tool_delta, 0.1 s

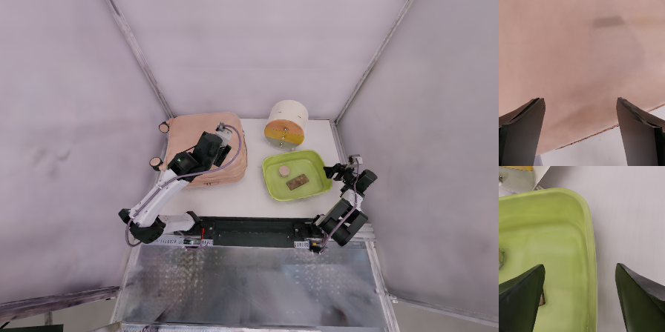R 434 837 460, -25 25 94, 96 22 19, 64. L -159 641 438, 6 53 84, 85 42 -33, 65. Camera 969, 0 87 49, 100 0 0

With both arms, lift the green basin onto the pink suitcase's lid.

R500500500500500500500 L511520501505500484499
